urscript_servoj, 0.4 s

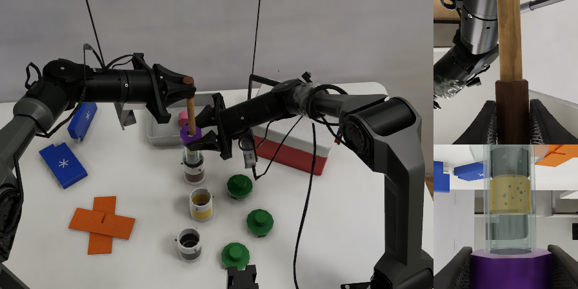R joints 21 120 -76 80 57 57, 361 26 164, 0 90 -44, -100 0 -1, 46. L joints -15 93 -73 -72 55 -87, 352 33 328, 26 -89 -38, 96 28 0, 20. Camera -211 34 919, 58 -6 -81, -10 -99 0
servoj([0.3685, 2.0917, -1.3271, 1.3929, 0.9998, 0.9975]) # right
rq_move(138) # right
servoj([-0.2548, 1.6162, -1.2684, -1.2495, 0.9591, -1.5163]) # left
rq_move(205) # left

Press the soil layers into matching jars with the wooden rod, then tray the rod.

servoj([0.3682, 2.0917, -1.3202, 1.3929, 0.9908, 0.9974]) # right
rq_move(255) # right
servoj([-0.2508, 1.6255, -1.2705, -1.2485, 0.9436, -1.5131]) # left
rq_move(255) # left
